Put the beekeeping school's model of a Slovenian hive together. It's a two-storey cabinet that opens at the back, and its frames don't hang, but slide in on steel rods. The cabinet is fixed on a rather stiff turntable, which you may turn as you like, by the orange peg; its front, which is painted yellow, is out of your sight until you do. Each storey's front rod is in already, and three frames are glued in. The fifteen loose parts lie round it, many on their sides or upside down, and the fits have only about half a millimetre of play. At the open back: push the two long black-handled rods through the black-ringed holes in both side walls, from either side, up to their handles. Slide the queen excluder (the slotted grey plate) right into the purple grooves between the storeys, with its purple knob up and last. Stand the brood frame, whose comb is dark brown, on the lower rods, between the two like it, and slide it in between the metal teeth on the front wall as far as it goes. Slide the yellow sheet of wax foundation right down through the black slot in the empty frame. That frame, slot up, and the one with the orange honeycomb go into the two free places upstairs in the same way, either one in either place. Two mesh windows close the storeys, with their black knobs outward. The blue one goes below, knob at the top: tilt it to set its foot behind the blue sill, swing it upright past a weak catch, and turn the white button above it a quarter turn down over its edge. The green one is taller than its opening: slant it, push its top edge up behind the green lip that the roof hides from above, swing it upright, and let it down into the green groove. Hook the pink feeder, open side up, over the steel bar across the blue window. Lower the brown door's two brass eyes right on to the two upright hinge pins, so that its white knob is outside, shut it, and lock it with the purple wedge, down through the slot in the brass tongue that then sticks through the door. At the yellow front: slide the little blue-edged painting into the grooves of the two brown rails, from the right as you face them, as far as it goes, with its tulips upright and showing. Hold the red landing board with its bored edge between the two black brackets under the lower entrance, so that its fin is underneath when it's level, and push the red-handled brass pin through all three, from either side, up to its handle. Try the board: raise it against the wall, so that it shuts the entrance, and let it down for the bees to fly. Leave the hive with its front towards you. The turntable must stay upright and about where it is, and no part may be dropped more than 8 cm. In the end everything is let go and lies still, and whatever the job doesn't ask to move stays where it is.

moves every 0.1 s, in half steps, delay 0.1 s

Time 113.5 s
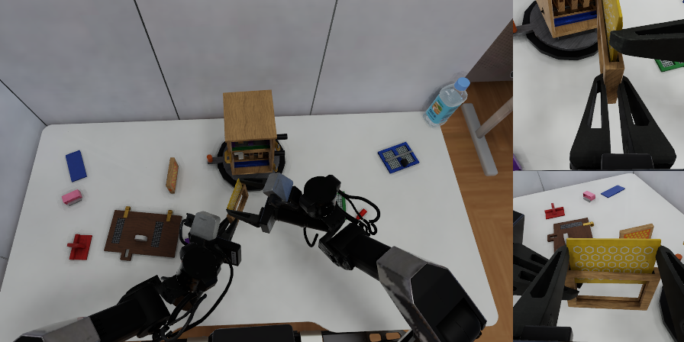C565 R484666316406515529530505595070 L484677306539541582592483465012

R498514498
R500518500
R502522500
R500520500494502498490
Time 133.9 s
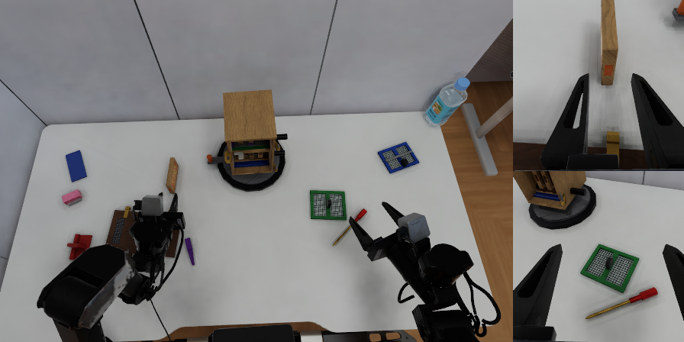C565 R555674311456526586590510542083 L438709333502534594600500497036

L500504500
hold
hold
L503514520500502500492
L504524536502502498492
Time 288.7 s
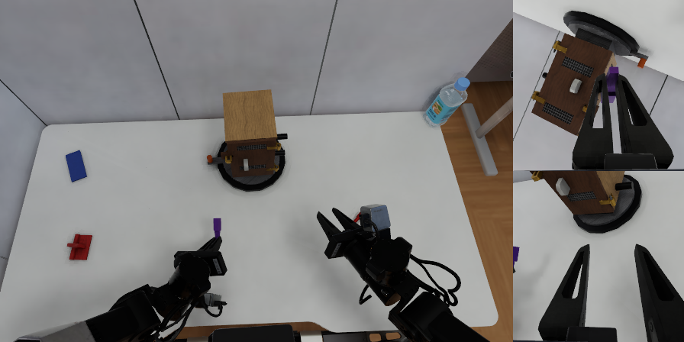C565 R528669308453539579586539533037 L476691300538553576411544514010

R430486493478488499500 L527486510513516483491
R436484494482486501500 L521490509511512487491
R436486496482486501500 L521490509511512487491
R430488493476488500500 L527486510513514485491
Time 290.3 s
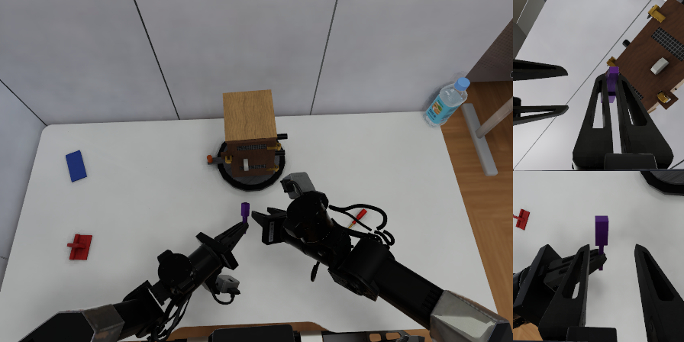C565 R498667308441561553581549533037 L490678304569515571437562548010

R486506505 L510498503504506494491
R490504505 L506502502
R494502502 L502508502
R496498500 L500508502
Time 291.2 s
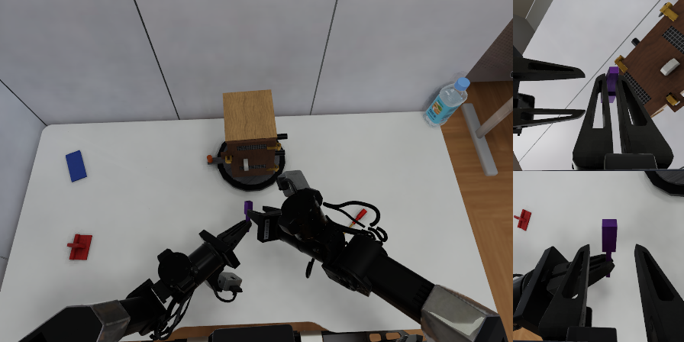C565 R496668309440561552580550533037 L492677304571512569440562550010

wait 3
R493508508500500498491
R487514513500500498491
R487516513500500498495
R489514509
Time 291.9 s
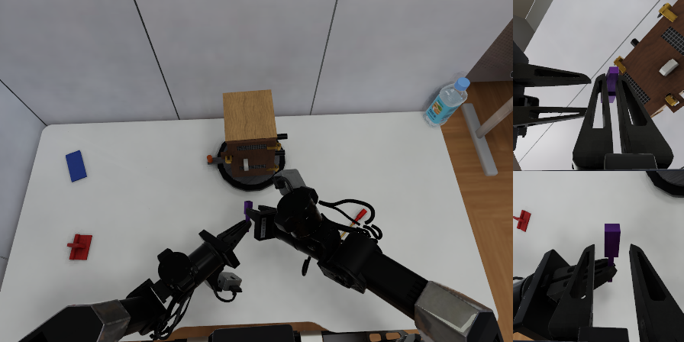C565 R494670311441562552580550533029 L492677304571512569440562550010

R491510509
R493508508
R493510508
R493510510
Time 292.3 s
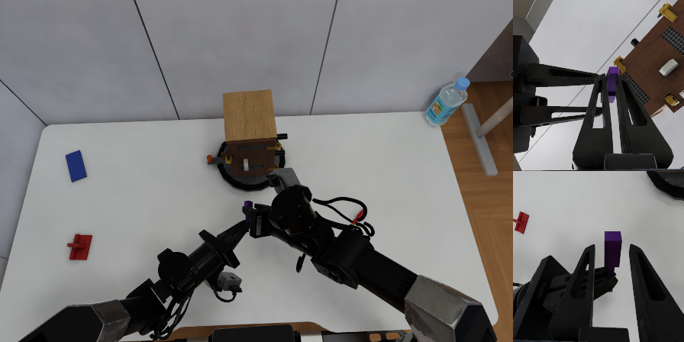C565 R492671312440562552580550533029 L492677304571512569440562550010

R493510510
R496506506500500500471
R498500502500500500471
R500498502500500500485
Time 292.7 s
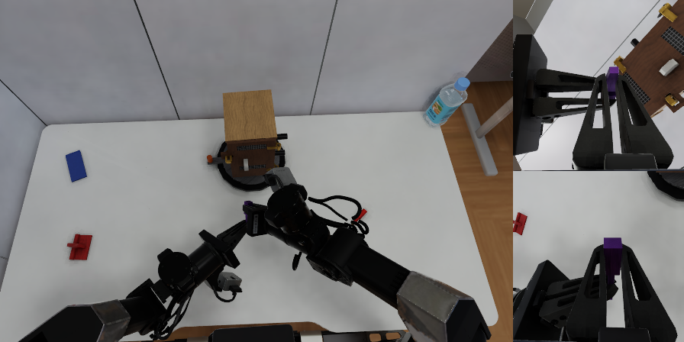C565 R491672313440562551580550533013 L492677305571512569440562550010

R502498502500500500488
R502498502500500500488
R502498500500500500488
R502500500
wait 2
L502500500500500500514
L500500500500500500514
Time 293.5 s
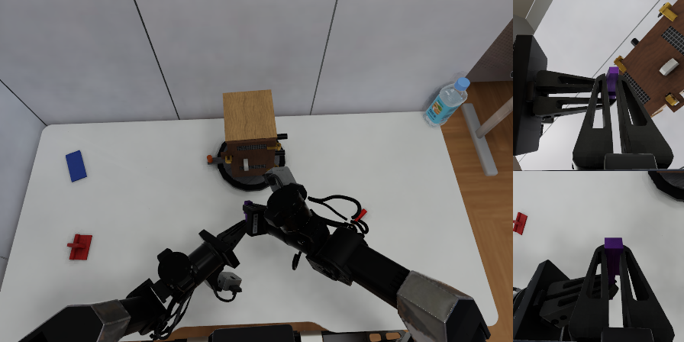C565 R491672313441562551580550533013 L492677305571512569440562550017

L500500500500500500511
hold
hold
hold
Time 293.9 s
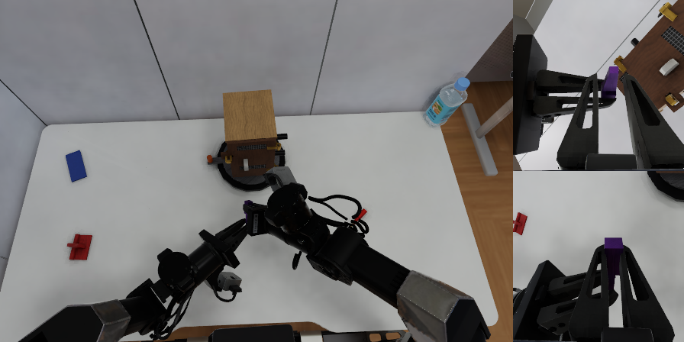C565 R491672313441562551580550533013 L492677305571512569440562550023

hold
L483492481
L465484460502500498500
L442478460499494492500
L428476471493486486500
L451482487497490490500
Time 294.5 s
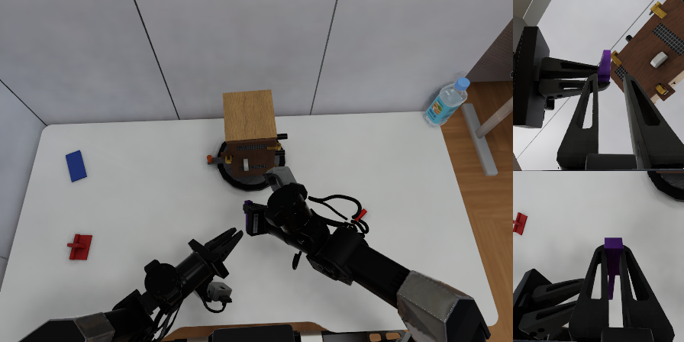C565 R491672313441562551580550533013 L483677299569513571440566546023

R493490516514506497490 L448486499495484488500
R488482529529514492490 L433494508485476483500
R480480531533516490490 L421494509483472481500
R478482529531514490490 L419488509485472479500
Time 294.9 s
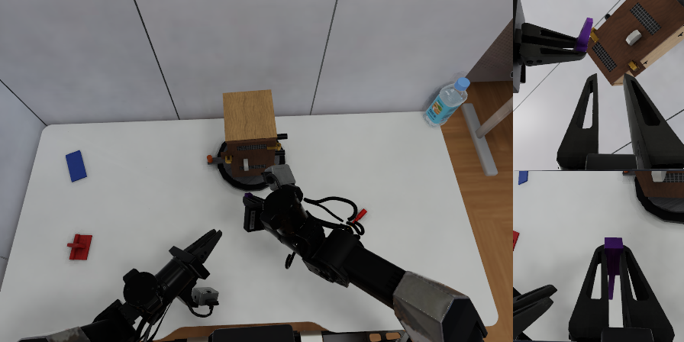C565 R490669319450554568586539533013 L470676300558513580443577529023

R480480531531514492490 L419488507485472479500
R480478533533516492490 L417490507485470481500
R480480533533516492490 L417486507487470481500
R478482531531516492490 L419482509489470479500
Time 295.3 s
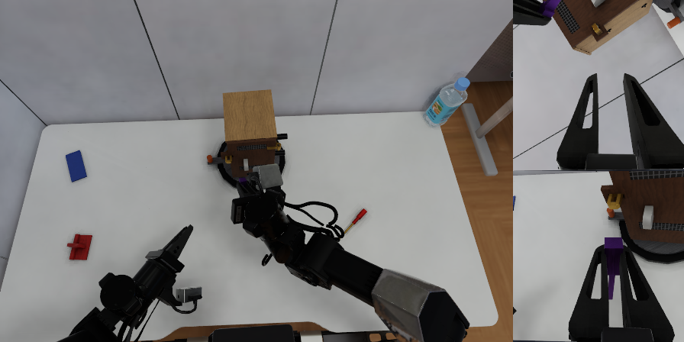C565 R487665325461541582591527530013 L457676301545517587448585511023

R482482533531516492490 L419482509487470479500
R480480533533516492490 L419484509487472479500
R482480533533516492490 L419482509487472479500
R480482531531516492490 L419484509487470481500
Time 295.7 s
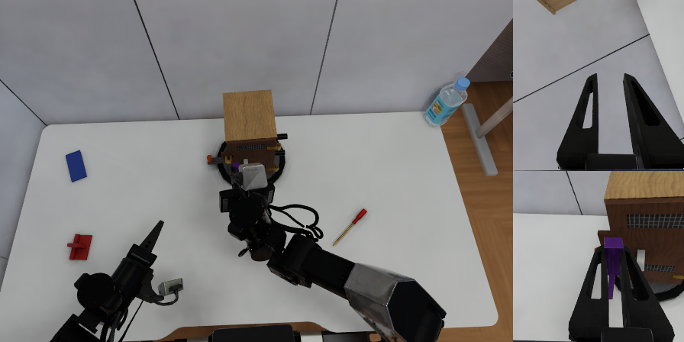C565 R484660332473522594596514524013 L442675303530523592460591490023

R482484531529516492490 L425484507489472483500
R484486525524514494490 L435486506491476483500
R487490521520510495490 L448488505493480486500
R489492521520510495490 L470494502496490494500
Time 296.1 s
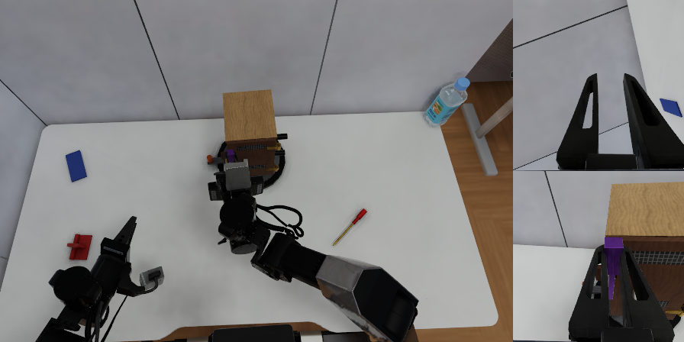C565 R481658338483506598599504517013 L429674305518529594472593477023

R492492526520512497490 L488498501
R494498524516512497490 L496502500498498500500
R497502518510508497490
R499506510506504500490
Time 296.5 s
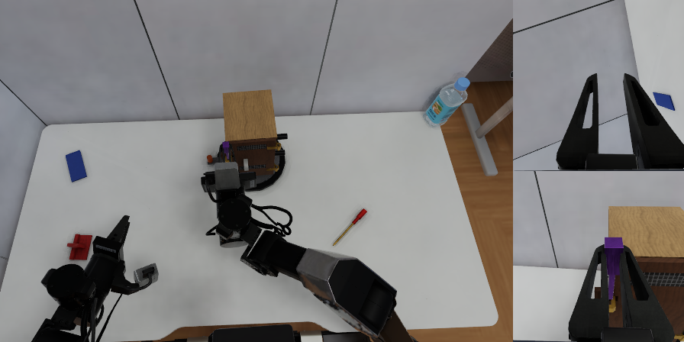C565 R479657341489494599599500511013 L428675305517530594473593475023

R502508506
R502512504
R502516506
R500518506
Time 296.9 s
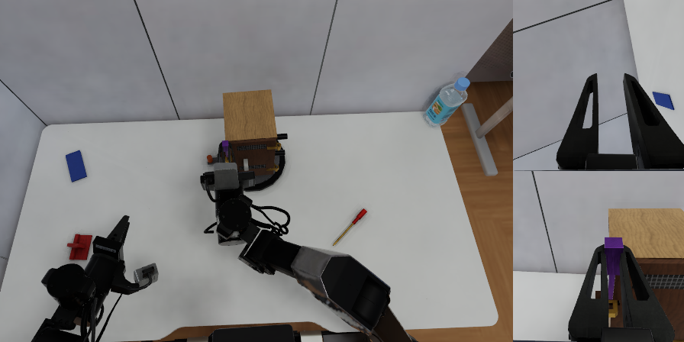C565 R479658342490493599599501510013 L428674305516530594473593475023

R500512504
R502504502
R502500500
hold
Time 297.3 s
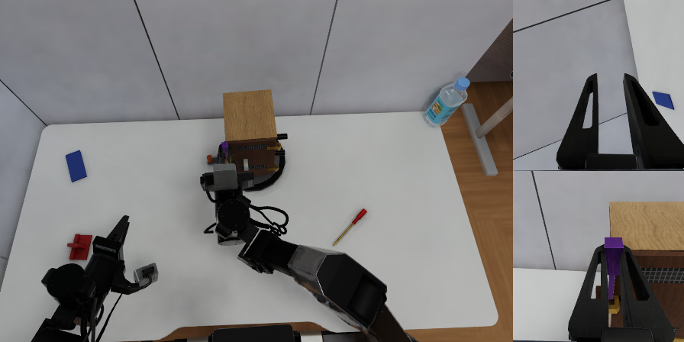C565 R479660342490493599600501510013 L428674305516530594473593475023

hold
R502504502502502498490
R504508504
R504512502
R502516502
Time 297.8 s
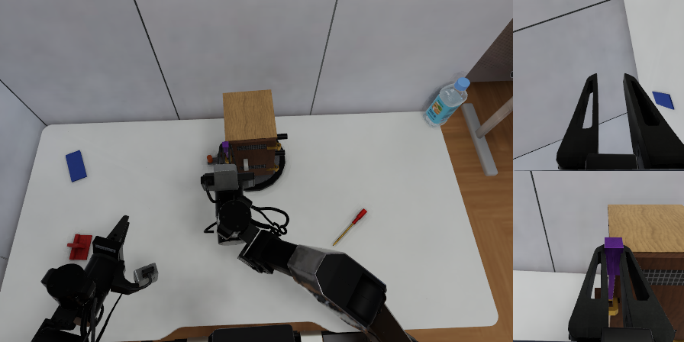C565 R480660343491492599600500509013 L428674305516530594473593475023

R500514502
R500512502
R500514502
R502516502
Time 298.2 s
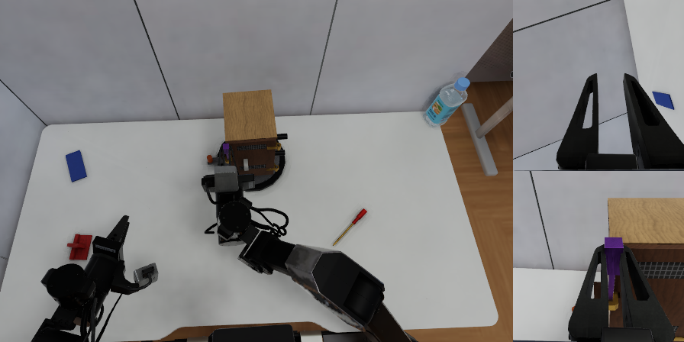C565 R480662343491492599600500509013 L428674305516530594473593475023

R502516502
R500516504
R500516504
R500514502
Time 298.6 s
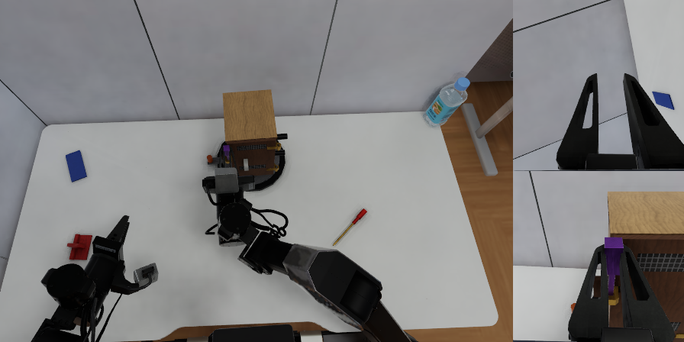C565 R480665343491492599600500509013 L428674305516530594473593475023

R502516502
R502516502
R500514502
R500512502
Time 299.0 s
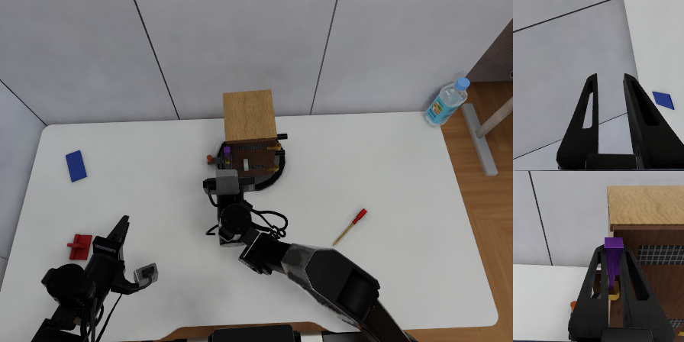C565 R480667343491492599600500509013 L428674305516530594473593475023

R500512502500500500490
R500510502
R500512502
R500512502
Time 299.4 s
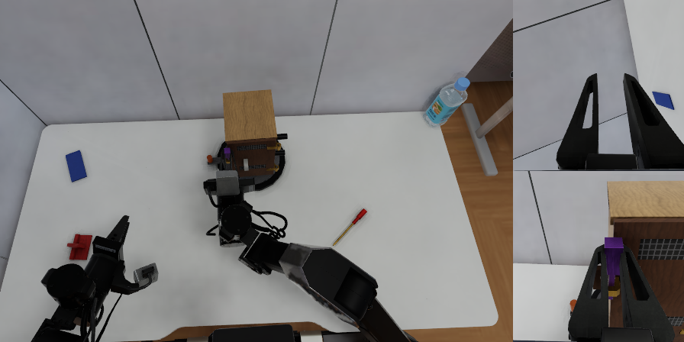C565 R480668343491491599600501509013 L428674305516530594473593475023

R502510502
R502510502
R500508502
R500508502
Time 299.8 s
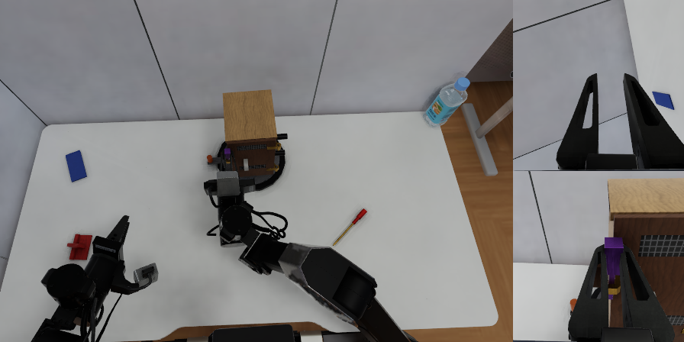C565 R480669344491491599600501509013 L428674305516530594473593475023

R500508502
R500506502
R500508502
R500506502
R500506502
R500506502
R500506502
R500506500
R500504500
R500504500
R500504500
R500504500
hold
hold
R500504500
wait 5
R500504500500500500514
R500504500500500500512
R500500500500500500509
R500476498504500506500
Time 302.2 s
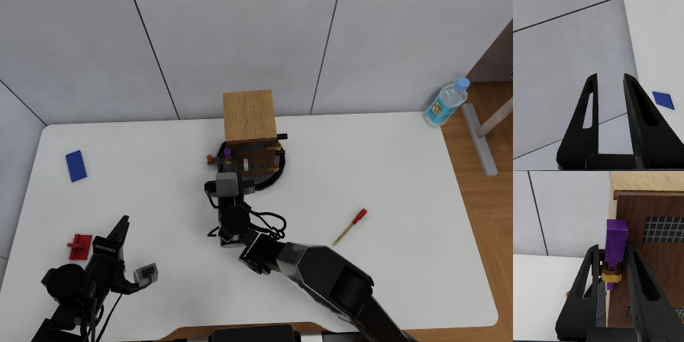C565 R479674344491495599600497509024 L428674305516530594473593475023

R502468496506500506500
R500478496504500504500
R500490498
hold
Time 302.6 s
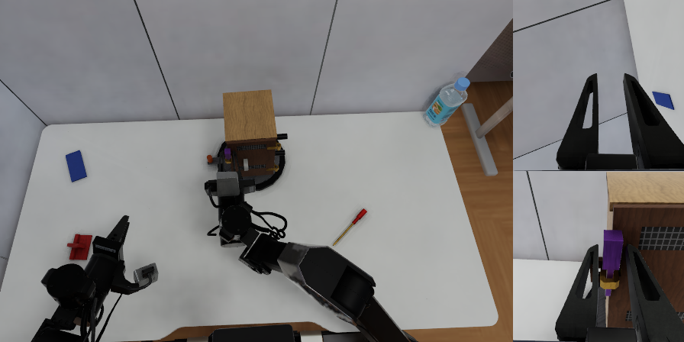C565 R480670344491492599600499508024 L428674305516530594473593475023

hold
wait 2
R500494476500498502500 L515510517495496486513
R501488450 L528518534488490471513
R522488441 L533528540484490471507
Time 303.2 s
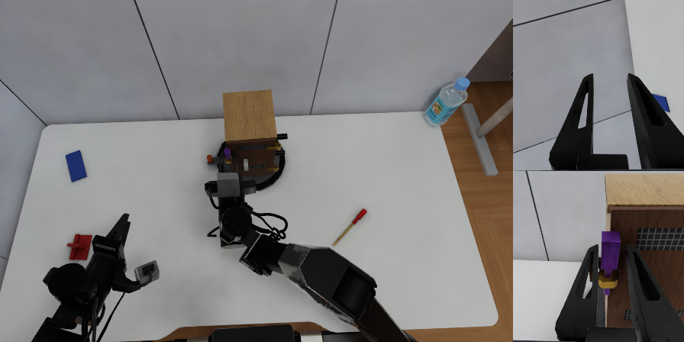C565 R481669340492492599600500508024 L430674307515530594485595472035

R545494449496498498500 L529530540484492475500
R552502467494500496500 L522526531487494481500
R560502474492500497500 L518522527489492483500
R568506476490500497500 L518522527489492481500
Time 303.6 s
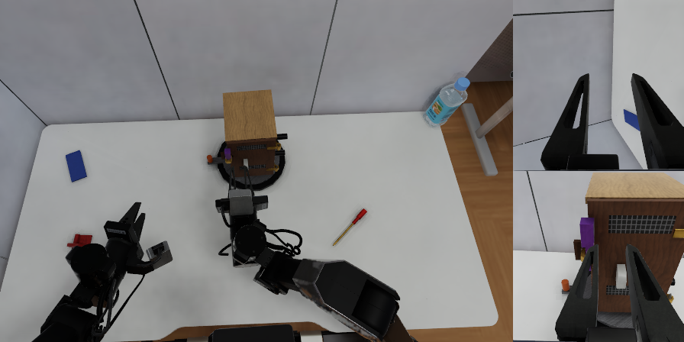C565 R491669331491496599600500509024 L434678314515535592506593463035

R576508479490500493500 L522522529489494481500
R553502485494500496500 L515518521491496489500
R553506485494500496500 L515518521491494487500
R561510482492498495500 L517520523489492481500
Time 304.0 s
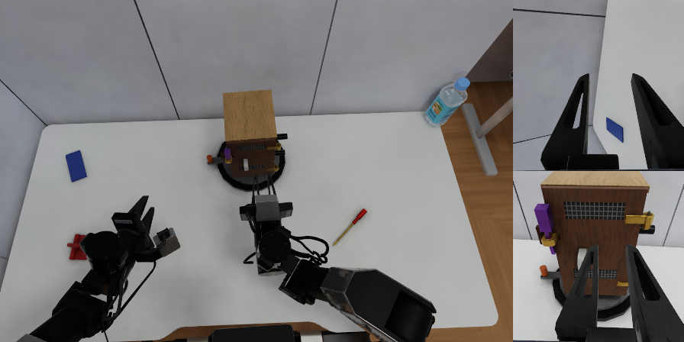C565 R500669328490500600600498510024 L437680317515538591517590460035

R576510477490500495500 L520524527489492481500
R553502483494500498500 L513522519491496489500
R551504483494500498500 L515520521491496489500
R561510482490500495500 L516518525489492481500
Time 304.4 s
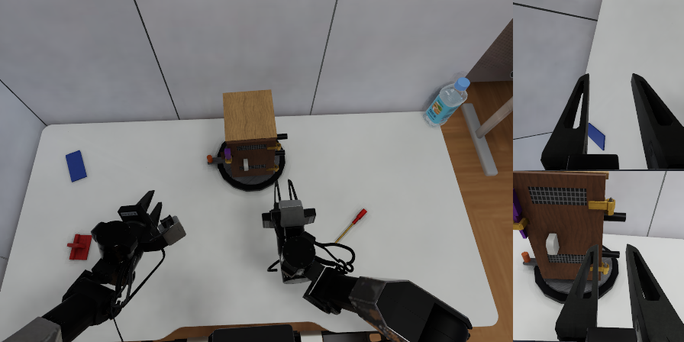C565 R512670325490505599599496510024 L440683321515541590530585456035

R576510477490500495500 L520522527489492479500
R553502483 L513522519491496489500
R553506483494500496500 L515522519491496489500
R561510480490500495500 L517520523489494481500
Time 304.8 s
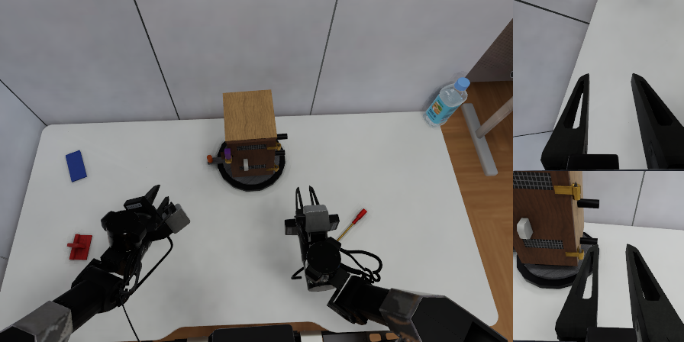C565 R523672321490511599599494511024 L442685325516544589542578454035

R578506477490502497500 L520522527489494479500
R553500483 L515520519491496487500
R553504483494500498500 L515522519491494487500
R561512480490498495500 L519522521489492483500
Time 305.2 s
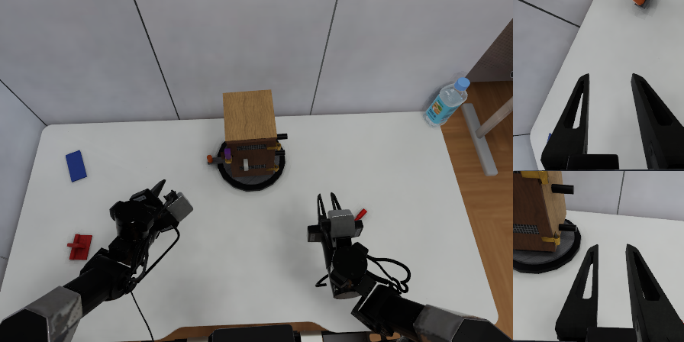C565 R536673317489517598599492512024 L446687330517547587556568452035

R578508477490502495500 L520524525489494481500
R555502484 L513520519491496487500
R555502484494502498500 L513520519491496487500
R561508480492498495500 L517520523491492481500
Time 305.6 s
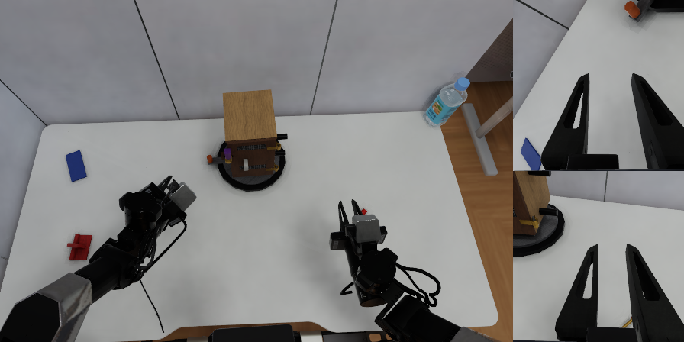C565 R545674314489522597599491513024 L448689333519549585564560452035

R578506477492502495500 L518524527489492481500
R557504484496504498500 L513522519491496489500
R529502492 L516524525489494483500
R506504498 L524528536486488471500
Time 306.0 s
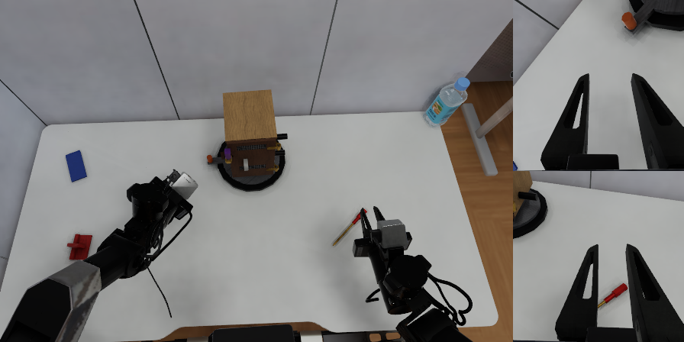C565 R556673311491524597599490512024 L452692339522551583576545453035

R500506500 L525534544482486467500
R500506500 L523540544482486469500
R500504500 L521536541484488473500
R500504500 L518534535485490477500
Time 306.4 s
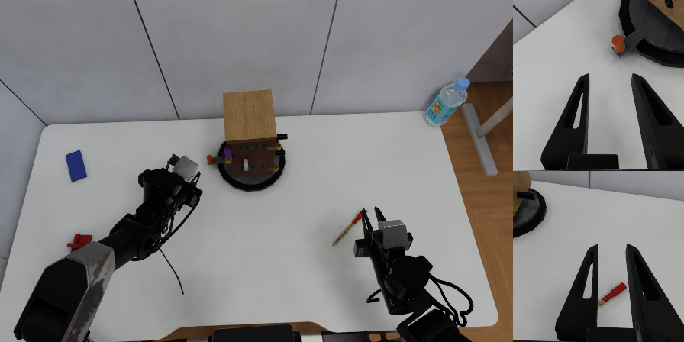C565 R556674311491525596599490512024 L457695345526553581587523457035

L512530529487492481500
L505522518493496490500
L503520514495496492500
L505516514493496490500
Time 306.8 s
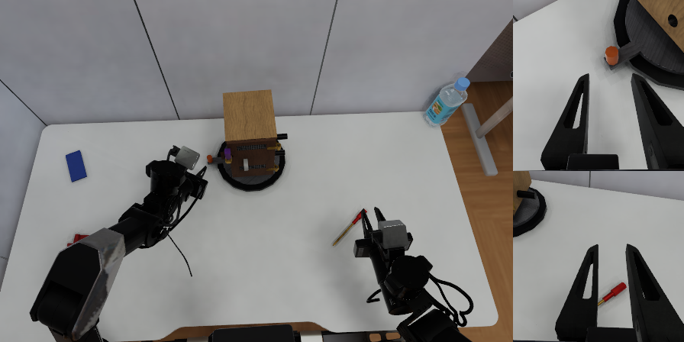C565 R556674311491525596599490512024 L459699349528555579591512460035

L507514514493496490500
L505516514495496492500
L505518512495496492500
L505518512495496492500
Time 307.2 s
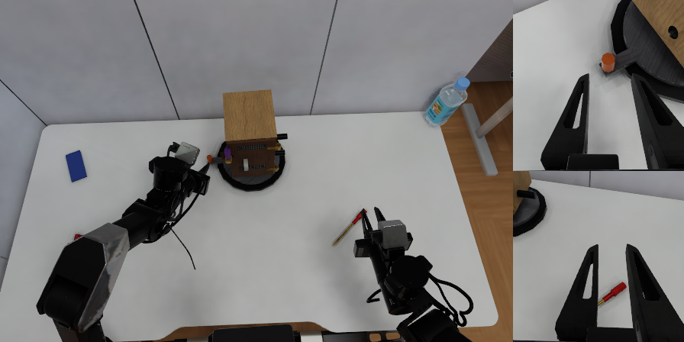C565 R556674311491525596599490512024 L461700352529555578593504462035

L503514510494498494500
L502510506
L498508504
L498508502
